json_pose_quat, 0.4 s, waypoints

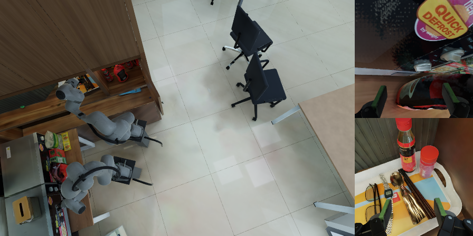R 374 -451 602, 21 -71 -67, -96 -29 0, 74. L 390 522 168, 87 -14 -48, 29 -64 71, 91. Camera -619 173 2121, 6 -29 -95, -98 -21 0
{"right": {"position": [0.374, -0.451, 0.602], "rotation": [0.243, 0.735, -0.545, 0.324], "gripper": 0.074}, "left": {"position": [0.390, 0.522, 0.168], "rotation": [0.268, 0.794, 0.331, 0.435], "gripper": 0.091}}

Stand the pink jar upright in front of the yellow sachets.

{"left": {"position": [0.363, 0.520, 0.181], "rotation": [0.262, 0.780, 0.293, 0.488]}}
